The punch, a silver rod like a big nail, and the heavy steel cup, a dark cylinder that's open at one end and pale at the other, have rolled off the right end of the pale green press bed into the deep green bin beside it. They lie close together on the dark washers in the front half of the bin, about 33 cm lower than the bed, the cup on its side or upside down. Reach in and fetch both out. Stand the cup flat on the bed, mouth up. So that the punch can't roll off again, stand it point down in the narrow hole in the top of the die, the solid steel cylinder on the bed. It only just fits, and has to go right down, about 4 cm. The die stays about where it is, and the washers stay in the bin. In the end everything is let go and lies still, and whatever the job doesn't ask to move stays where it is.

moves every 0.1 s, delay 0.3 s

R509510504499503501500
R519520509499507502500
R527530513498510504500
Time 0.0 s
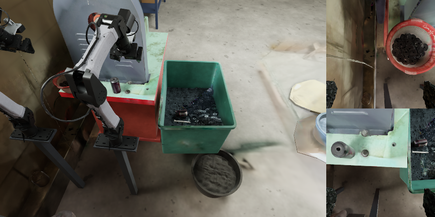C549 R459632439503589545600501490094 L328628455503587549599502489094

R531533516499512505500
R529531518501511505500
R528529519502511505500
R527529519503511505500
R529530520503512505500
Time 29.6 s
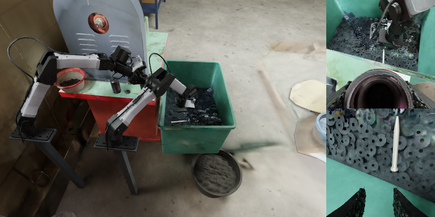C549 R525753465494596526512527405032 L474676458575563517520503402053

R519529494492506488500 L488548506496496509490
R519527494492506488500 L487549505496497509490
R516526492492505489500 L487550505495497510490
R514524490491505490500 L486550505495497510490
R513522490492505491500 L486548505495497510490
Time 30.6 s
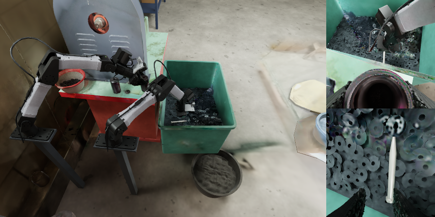C549 R530768468506597524515523404032 L475679459575564517520502402053

R511516488492505493500 L495506498499499503490
R510513488492505493500 L496506498499499503490
R510512488493505493500 L496506497499500503490
R509512487492505493500 L496506498499500503490
R509512487492505494500 L496506498499500503490
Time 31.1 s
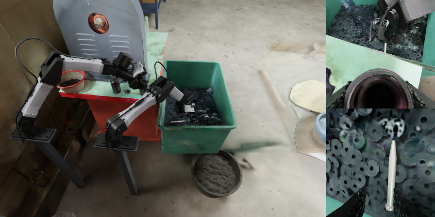C549 R531771468508597523515522404032 L473687460572568517523501403053

R507511488493505495500 L496506498499500503490
R507507489494504495500 L496506498499500503490
R506503492495503496500 L496506498499500503490
R505500495497502497500 L496505497499500503490
R502500497 L496505497499500503490
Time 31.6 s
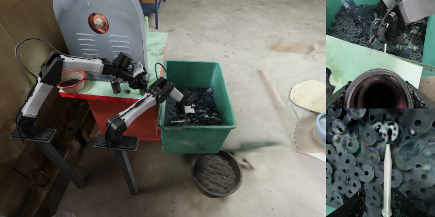C549 R532773467511597520513518403032 L473687460572568517523501403053

L496505497498500503490
L496505497498500503490
L496505497
L496505497
L496505497
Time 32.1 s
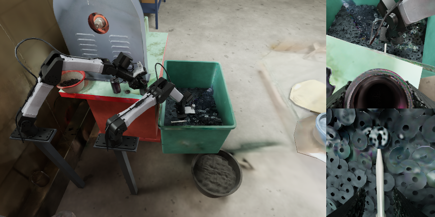C549 R533774465515598516511514402032 L473687460572568517523501403053

L496505497
L497505497
L496505498
L496505498
L497505498
L498504497
L498504498
L498504499
L498504499
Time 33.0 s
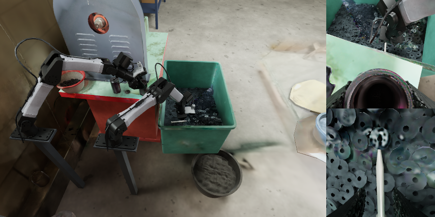C549 R533774465515597516511514402032 L472687460571568517523501403053

L499504499
L499504499
R498509503500498500500 L499503499500500500531
R496519504499497500500 L499503500500500500531
R496528505498497500500 L499502500500500500527
R497533505497496500500 L502497501
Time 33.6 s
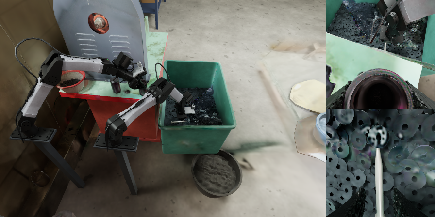C549 R533774465515598516511514402032 L472687460570569517523501403055

R499529502496497501500 L500488500
R502523500496497501500 L496479500
R502515497496498501500 L490468498
R501511495496498501500 L488461498502500497500
R499509494496499501500 L488460499502500497500
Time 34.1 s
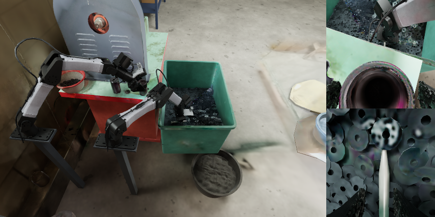C549 R532784468515597517514515402032 L471689459568571516523500403083

R500507494497499501500 L491471501501500497500
R499506493497499501500 L491481501
R498506492496499501500 L491487500
R498506492496499501500 L492487499
R498506492496499501500 L493484499
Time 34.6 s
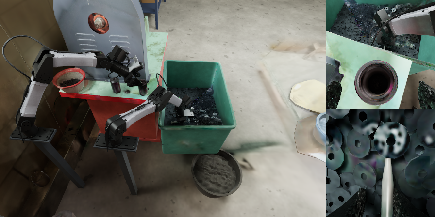C549 R533787469515597517514515402032 L467677458569570517524501403083

R498506492496499501500 L494482500501501497500
R498506492497499501500 L495483501501501497500
R498506492 L495485501501501497500
R498505493 L495486500
R497505494 L497488500501502498500
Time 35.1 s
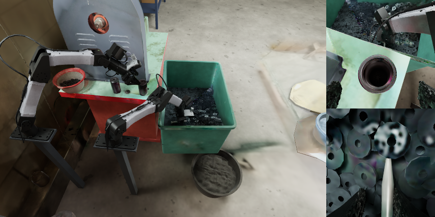C549 R533787469515598516515514402032 L465674457568571517524500403083

R497505494498501500489 L498489500501502498500
R497505494498501500490 L500491501501502497500
R497504495498501501495 L501490502502502496500
R497504497 L502489502502502496500
R497504497 L502489502502502496500
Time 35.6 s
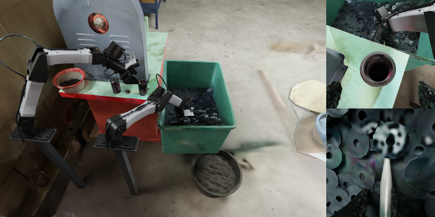C549 R533787468515598515516513402025 L463672457567572517524500403083

R497504497 L502490502502501496500
R497504497500501501477 L503492500501501496500
R497504497500501501477 L504494500501501497500
R497502498500500501489 L504497500
R497502498500500501489 L503499501
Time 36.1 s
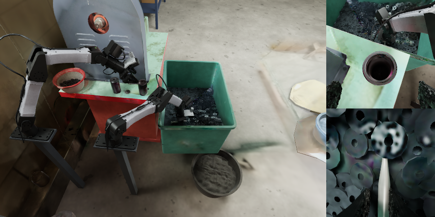C549 R533787468515598514516512402017 L462671457568571517524501403083

R497502498500500501489 L502499501
R497502498
R497502499
R497502499
R497502499
